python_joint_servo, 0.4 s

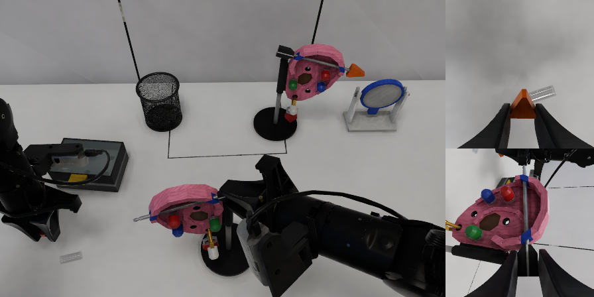R joints 43 83 -28 -25 -33 -70, 253 -9 206, 53 78 -33, 23 24 94, 19. L joints 2 106 -62 -4 62 10, 279 295 62, -21 -7 -97, -11 -99 9, 23. Camera 2 0 623, 62 0 -78, -1 -100 -1
right.servo_j([0.750, 1.447, -0.483, -0.432, -0.569, -1.230])
right.gripper.move(0.019)
left.servo_j([0.042, 1.852, -1.081, -0.074, 1.082, 0.181])
left.gripper.move(0.023)

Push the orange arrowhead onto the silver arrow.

right.gripper.move(0.000)
left.servo_j([0.072, 1.794, -1.041, -0.218, 1.096, -0.085])
left.gripper.move(0.000)
